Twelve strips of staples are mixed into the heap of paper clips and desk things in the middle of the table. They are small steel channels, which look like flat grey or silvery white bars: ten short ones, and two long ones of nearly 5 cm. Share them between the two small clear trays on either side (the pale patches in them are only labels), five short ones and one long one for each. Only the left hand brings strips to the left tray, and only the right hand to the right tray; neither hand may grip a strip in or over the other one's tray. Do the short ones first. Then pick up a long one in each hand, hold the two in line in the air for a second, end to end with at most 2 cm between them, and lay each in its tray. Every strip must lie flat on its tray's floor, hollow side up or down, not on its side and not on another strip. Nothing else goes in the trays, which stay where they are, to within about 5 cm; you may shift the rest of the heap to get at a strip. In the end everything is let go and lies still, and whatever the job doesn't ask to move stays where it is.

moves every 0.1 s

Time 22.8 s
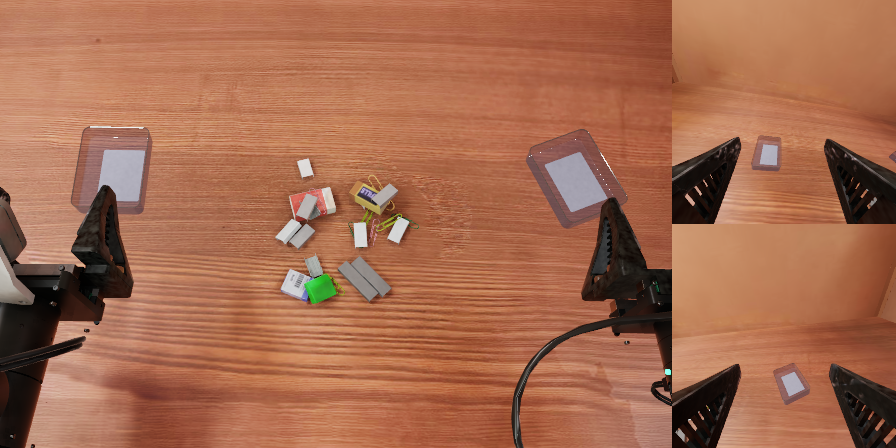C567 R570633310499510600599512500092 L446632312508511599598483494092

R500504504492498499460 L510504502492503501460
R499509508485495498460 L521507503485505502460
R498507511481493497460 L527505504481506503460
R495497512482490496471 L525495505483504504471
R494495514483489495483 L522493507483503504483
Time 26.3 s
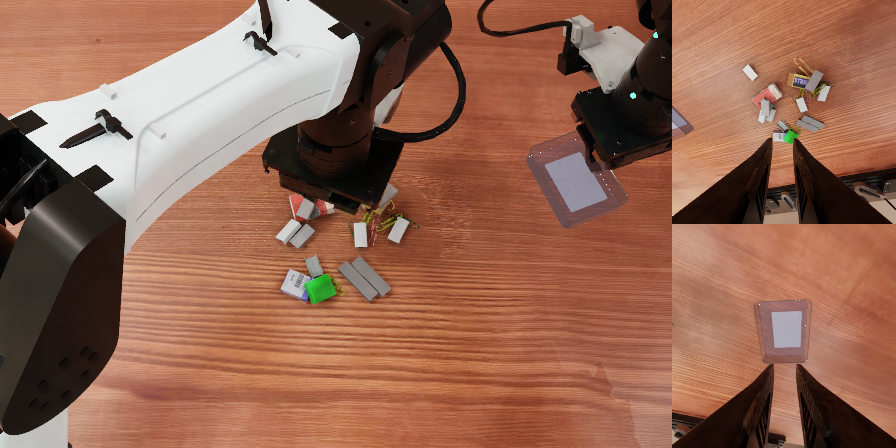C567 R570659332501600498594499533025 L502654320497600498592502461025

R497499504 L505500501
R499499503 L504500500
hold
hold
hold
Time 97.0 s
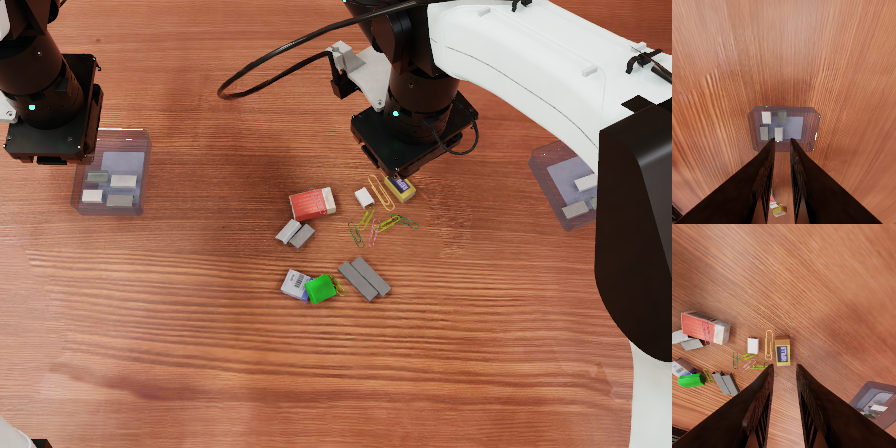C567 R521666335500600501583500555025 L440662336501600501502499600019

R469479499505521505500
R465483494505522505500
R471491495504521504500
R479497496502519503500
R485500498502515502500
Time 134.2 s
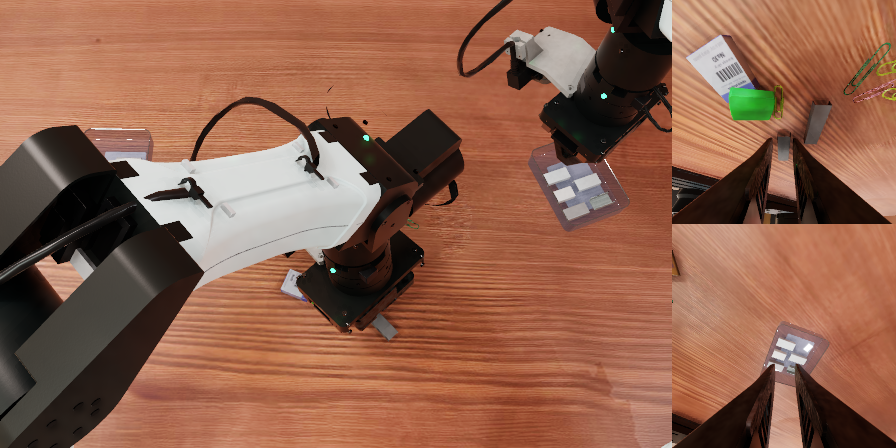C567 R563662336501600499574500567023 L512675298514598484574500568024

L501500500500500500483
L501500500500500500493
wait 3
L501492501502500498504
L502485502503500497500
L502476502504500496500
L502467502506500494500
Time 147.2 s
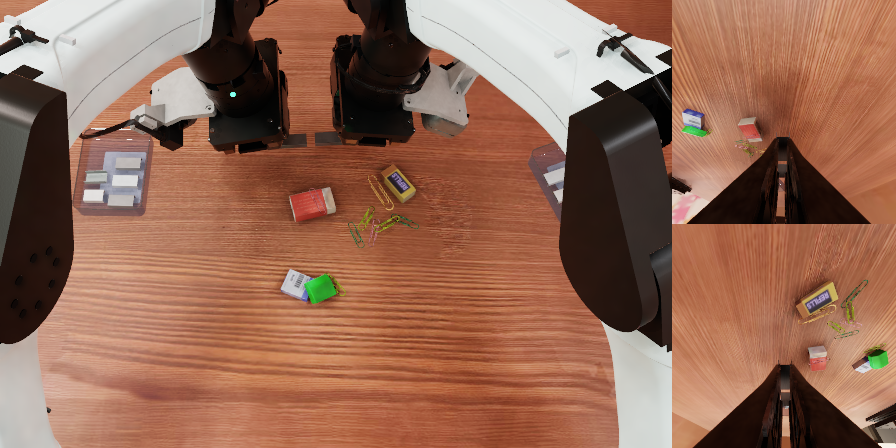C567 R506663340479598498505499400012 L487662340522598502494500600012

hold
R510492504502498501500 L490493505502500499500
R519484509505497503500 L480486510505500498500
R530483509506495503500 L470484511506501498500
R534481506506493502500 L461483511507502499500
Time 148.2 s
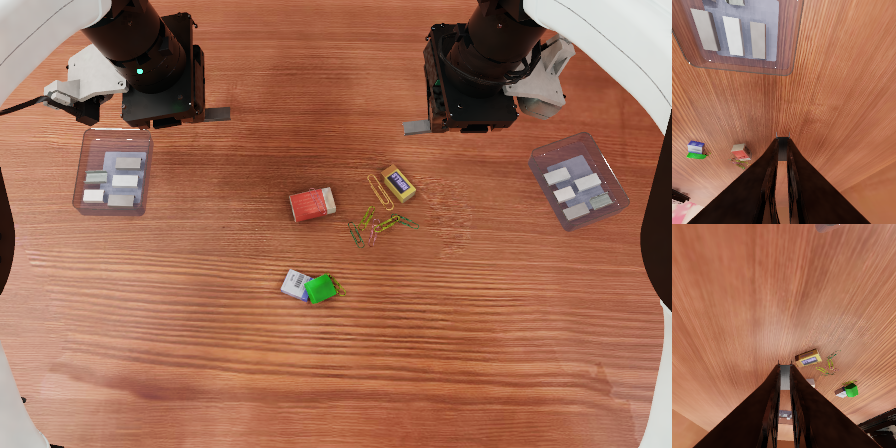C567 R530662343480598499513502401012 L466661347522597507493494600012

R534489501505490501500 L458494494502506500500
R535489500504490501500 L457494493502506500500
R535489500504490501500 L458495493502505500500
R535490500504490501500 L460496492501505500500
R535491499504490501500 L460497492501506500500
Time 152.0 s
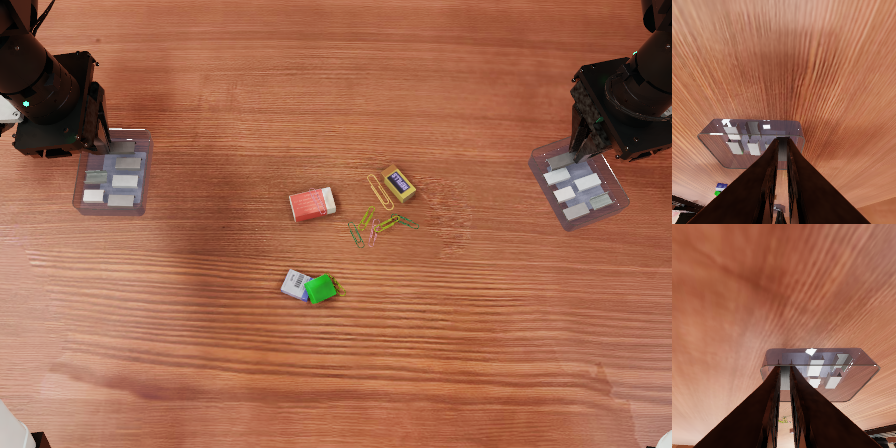C567 R568674341480598493534500406012 L441673343522597501501499600012

R497505501 L502508500499499499500
R498504499 L502505501
R498501499 L502502501
R498500501 L501500502
R498500501 L501500502
R498500501 L501500502
R498499501 L501500502
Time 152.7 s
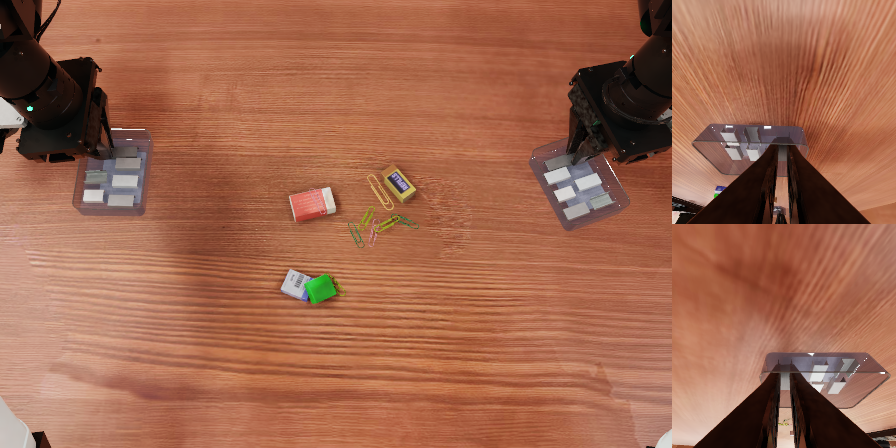C567 R568675341479598492535500406012 L441674343523597500500500600012

L501500502
R499499501500499501507 L501500502500500500514
R499500500499499500507 L501500502500500500507
R500499501500500500505
L500499502
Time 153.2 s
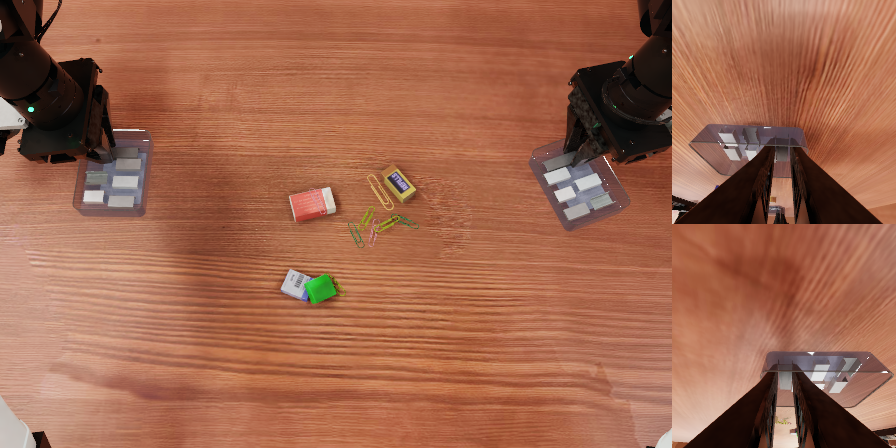C567 R568675341478597492535500406017 L441675343523597499500501600019

L500499502
L500499502
L500499502
R501491503502500500500 L500490503503500501500
R501482504504500499500 L500482503505500501500
R501475504505500499500 L500474503506500501500
R501468505507500499500 L500467503507501502500
R501464506509500499500 L500464504508501502500
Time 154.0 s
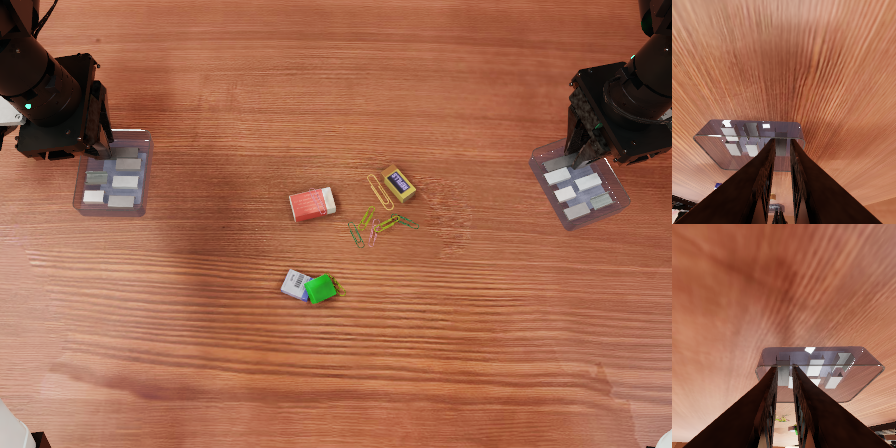C567 R568673340478597492535500406017 L441672343523597501500499600019

R501462508510500499500 L499466504508501502500
R501458512508500499500 L498462509506500501500
R501455515505500499500 L498456512504500501500
R501452510505500499500 L498452508504501501500
R501454502504500499500 L499454499503501501500
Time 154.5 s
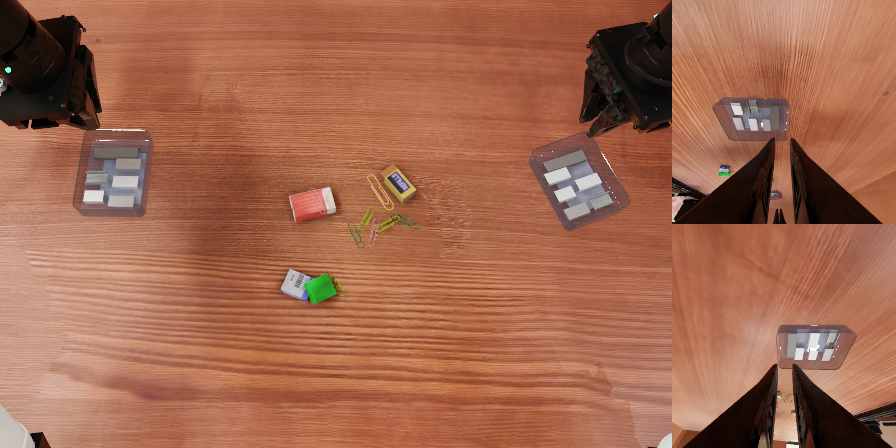C567 R568661342478597493535501406017 L441661345523597501500499600019

R501469491501500500500 L500468489501501501500
R501476492504500499500 L500476490503500501500
R501481493505500499500 L500482490503500501500
R501485490503500499500 L500487487
R501489487 L500491484
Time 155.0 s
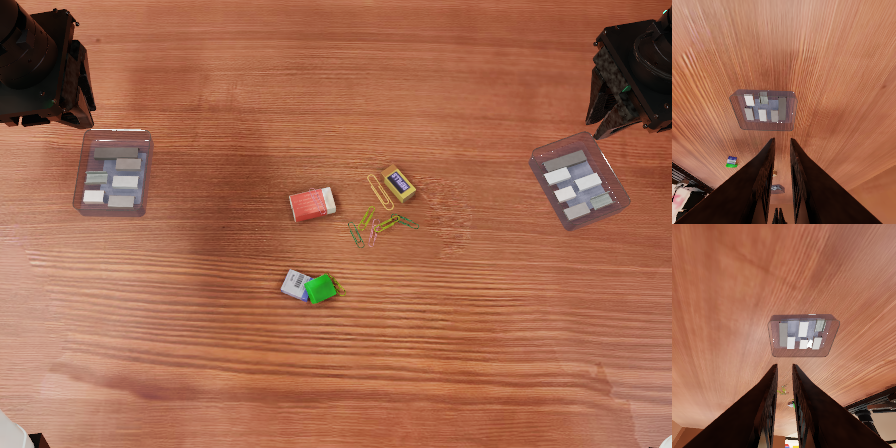C567 R568658339478597491535500406017 L441656343523597501500499600019

R501491487 L500493483500501500500
R502490487501500500500 L500493484
R502489490 L499492486500500500500
R502489492 L499491488
R502489494 L499490491
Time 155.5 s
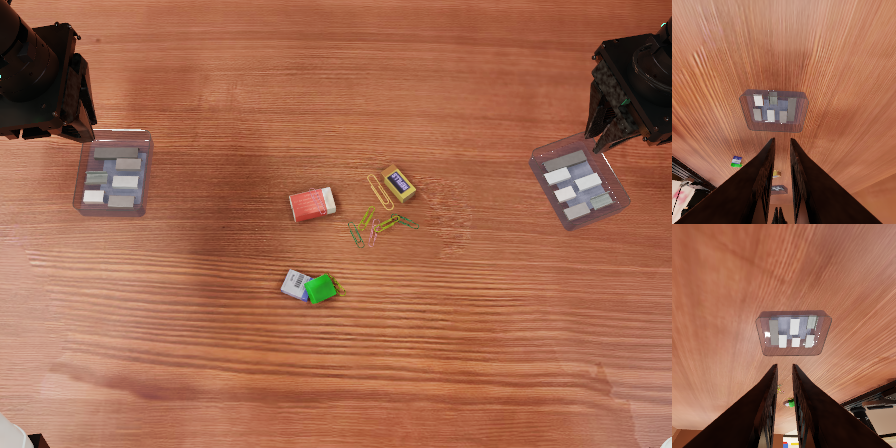C567 R567658336478597489535497407017 L442657340523597499500501600019

R502488495503500499500 L499490492
R502488496503500499500 L498490492
R502488496503500499500 L498490492
R502488496504500499500 L498490492
R502490497503500499500 L499491495
R502495498 L499496497
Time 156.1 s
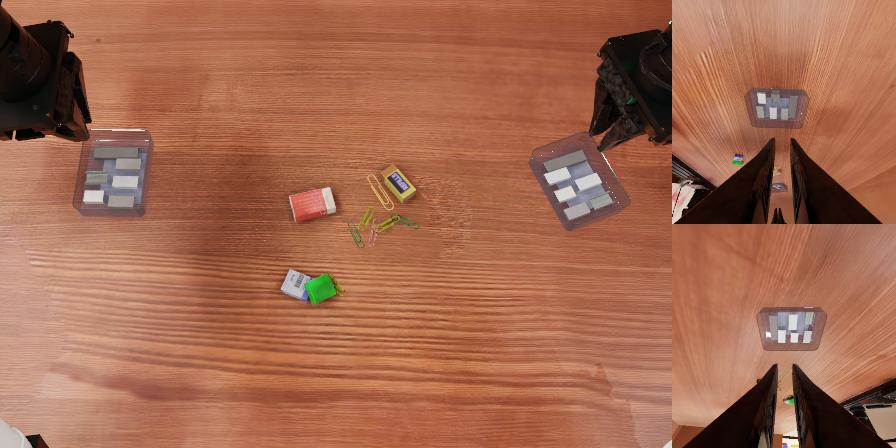C567 R567655335478597492536500407017 L441655339523597501499499600019

L500500497
R501502499 L500501498
hold
hold
hold
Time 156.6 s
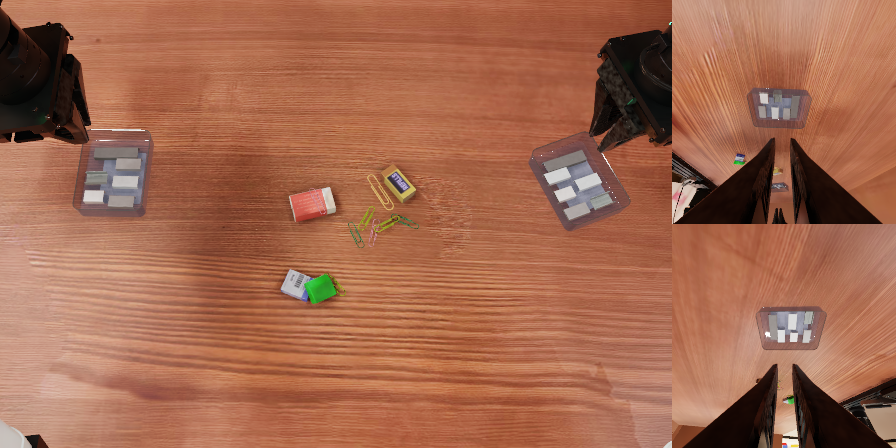C567 R567655335478597492536500407017 L441655338523597500499500600019

hold
hold
hold
hold
hold
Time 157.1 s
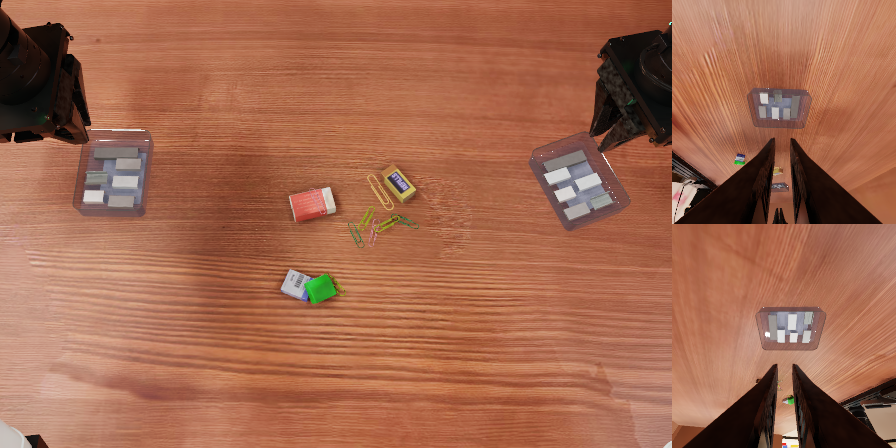C567 R567655335478597492536500407017 L441655338523597500500500600019

hold
hold
hold
hold
hold
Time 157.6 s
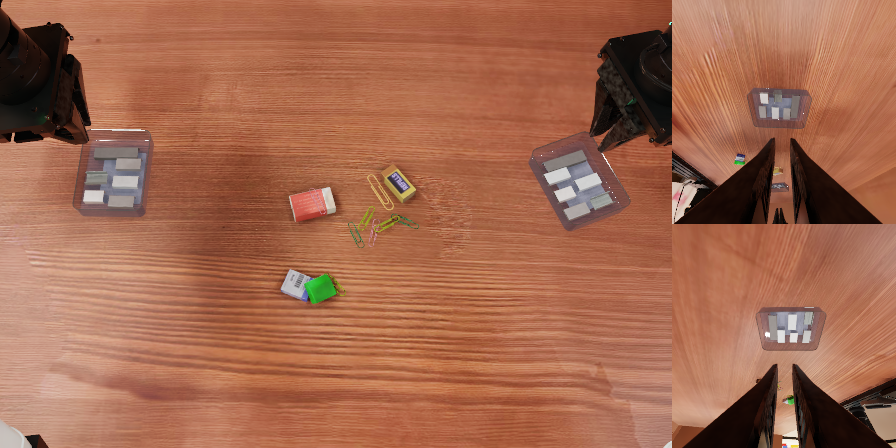C567 R567655335478597492536500407017 L441655338523597500500500600019

done
